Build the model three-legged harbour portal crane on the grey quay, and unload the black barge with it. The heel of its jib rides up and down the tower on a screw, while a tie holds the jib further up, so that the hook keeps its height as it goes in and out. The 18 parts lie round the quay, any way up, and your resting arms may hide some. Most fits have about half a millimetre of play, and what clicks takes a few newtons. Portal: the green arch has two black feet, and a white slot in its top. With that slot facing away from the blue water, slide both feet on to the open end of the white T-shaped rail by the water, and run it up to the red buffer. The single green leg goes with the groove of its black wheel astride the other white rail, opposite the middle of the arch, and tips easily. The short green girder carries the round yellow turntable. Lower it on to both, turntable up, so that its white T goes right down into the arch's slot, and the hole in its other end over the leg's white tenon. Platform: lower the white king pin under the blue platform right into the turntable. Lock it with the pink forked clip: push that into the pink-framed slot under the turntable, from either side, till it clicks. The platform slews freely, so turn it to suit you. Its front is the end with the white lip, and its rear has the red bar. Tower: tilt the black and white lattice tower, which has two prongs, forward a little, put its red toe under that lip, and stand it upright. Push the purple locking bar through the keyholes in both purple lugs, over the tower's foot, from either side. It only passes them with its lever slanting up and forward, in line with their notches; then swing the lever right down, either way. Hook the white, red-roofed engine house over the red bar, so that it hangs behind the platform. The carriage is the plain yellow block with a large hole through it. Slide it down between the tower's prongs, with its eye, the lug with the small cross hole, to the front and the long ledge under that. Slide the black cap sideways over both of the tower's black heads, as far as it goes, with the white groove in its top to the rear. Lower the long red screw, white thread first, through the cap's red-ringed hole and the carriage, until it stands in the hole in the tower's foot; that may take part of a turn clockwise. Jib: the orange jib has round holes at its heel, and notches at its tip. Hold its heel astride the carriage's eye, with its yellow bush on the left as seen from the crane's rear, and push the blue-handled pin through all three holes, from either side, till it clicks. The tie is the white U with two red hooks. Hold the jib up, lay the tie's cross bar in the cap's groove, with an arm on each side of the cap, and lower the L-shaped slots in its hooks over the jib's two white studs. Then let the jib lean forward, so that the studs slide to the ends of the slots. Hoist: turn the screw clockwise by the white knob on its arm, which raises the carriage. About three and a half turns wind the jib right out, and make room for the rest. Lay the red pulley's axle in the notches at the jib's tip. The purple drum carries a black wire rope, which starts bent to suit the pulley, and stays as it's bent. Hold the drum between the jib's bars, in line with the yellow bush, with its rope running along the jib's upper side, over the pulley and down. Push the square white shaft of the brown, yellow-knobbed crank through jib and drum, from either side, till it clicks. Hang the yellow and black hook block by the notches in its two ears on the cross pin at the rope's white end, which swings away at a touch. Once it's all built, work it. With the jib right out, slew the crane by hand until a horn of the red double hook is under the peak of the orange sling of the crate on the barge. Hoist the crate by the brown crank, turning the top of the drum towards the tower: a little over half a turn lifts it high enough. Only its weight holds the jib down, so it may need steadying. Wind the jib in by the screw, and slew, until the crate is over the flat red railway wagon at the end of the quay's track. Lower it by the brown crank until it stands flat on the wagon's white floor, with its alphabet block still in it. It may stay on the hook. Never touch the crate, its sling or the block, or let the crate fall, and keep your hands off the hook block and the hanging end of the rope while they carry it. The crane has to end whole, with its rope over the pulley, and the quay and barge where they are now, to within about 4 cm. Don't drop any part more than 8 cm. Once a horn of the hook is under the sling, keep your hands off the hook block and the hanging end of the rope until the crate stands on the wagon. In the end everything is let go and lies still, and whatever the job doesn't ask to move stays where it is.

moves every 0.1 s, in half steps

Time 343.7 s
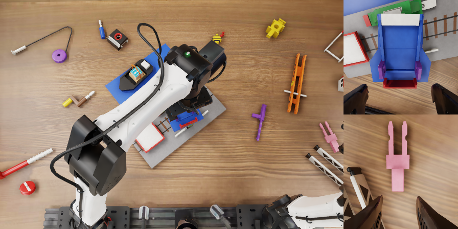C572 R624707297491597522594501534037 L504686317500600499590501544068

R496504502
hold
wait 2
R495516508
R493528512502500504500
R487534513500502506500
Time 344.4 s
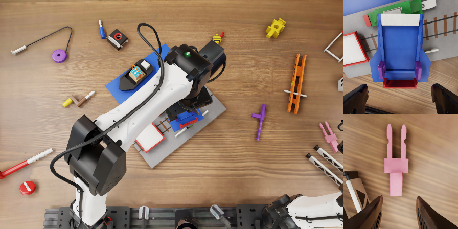C572 R624708299493597524593498536037 L504686317500600499590501544068

R487538509499502508500
R485538507497504510500
R488534503497504510500
R490528503499504510500
R490526503499504508500
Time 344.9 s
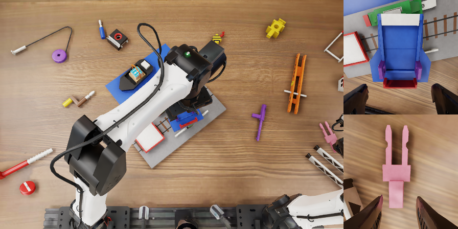C572 R624713300492597524593499536037 L504686317500600499590501544068

R490528503499504508500
R488530503497502508500
R490528501497502510500
R490520501497504508500
R492516499497504508500
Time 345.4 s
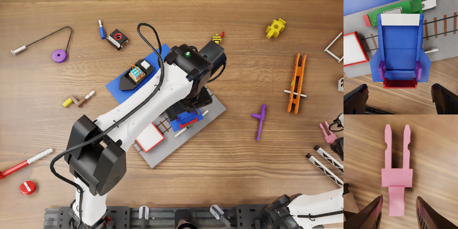C572 R623715301492597523593499536037 L504686317500600499590501544068

R492512499500504506500
R494512500500502506500
R494512500500502506500
R494510500500502506500
R496506500
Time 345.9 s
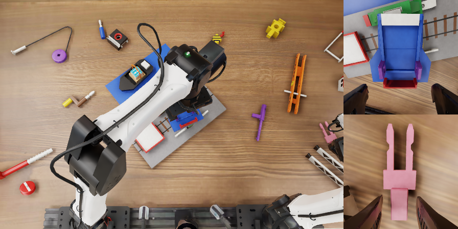C572 R622717301490597523594501535037 L504686317500600499590501544068

hold
hold
hold
R502500500498500500462
R502500500498500500462
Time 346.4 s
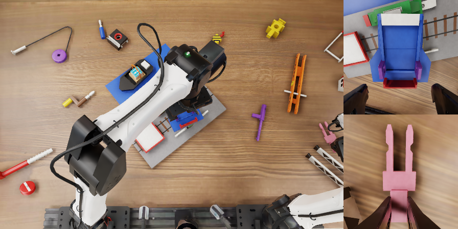C572 R622717301489597523594502534017 L504686317500600499590501544068

R502500500500500500484
R502500500500500500484
R502500500500500500484
R500482498
R500464498
R504448502500500498490
R513432509504500494490
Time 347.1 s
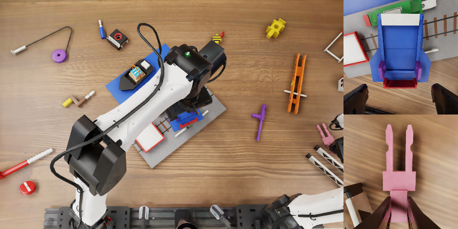C572 R620715299485597520594508534017 L504686317500600499590501544068

R521440514507500488490
R519456513507500488490
R514470507505500490490
R512474505505500492490
R512474507505500492490
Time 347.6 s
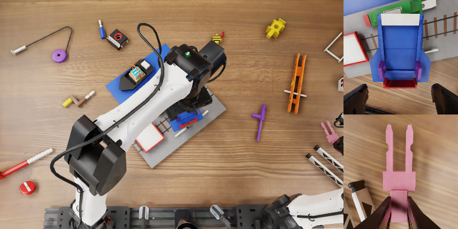C572 R621711300486597521594506534017 L504686317500600499590501544068

R512474507505500492490
R512478507505500492490
R508486505
R504494500
hold
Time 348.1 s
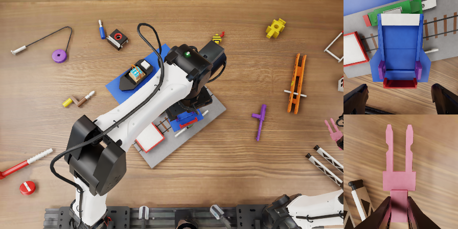C572 R622708301489597523594502534017 L504686317500600499590501544068

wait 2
R486498523498484500490 L489508515493510489500
R475494548498468498490 L476516528485518479500
R461496569498456498490 L467522536482528471500
R453506569496452500490 L469526536482534465500
R445516562494452504490 L476526528487540461500
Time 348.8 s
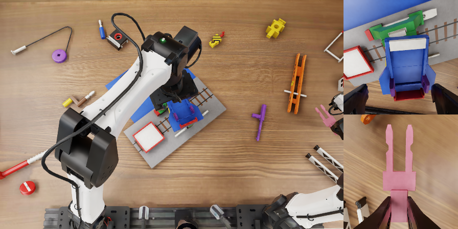C572 R616704313486597522584500554017 L497688324513599492593491536068

R444516560494450502490 L480526527489542459500
R463516538496464502490 L491520515492532469500
R459516537496464502490 L495520514496532468500
R451516541494460502490 L493522516498534466500
R458518533494468502490 L497520510498528472500
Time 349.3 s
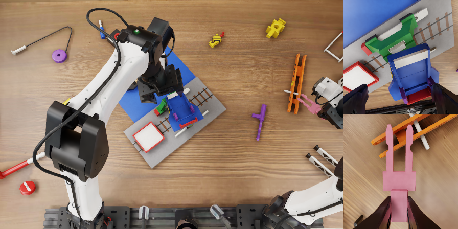C572 R607703324482597517567499574017 L492690328530594486594473520068

R451518535494466502490 L493520512500528470500
R445518536494462502490 L495522510500532468500
R456520531494468502490 L500522506498528472500
R448520528494464502490 L498522506498530472500
R442520530494462502490 L500522500500534468500
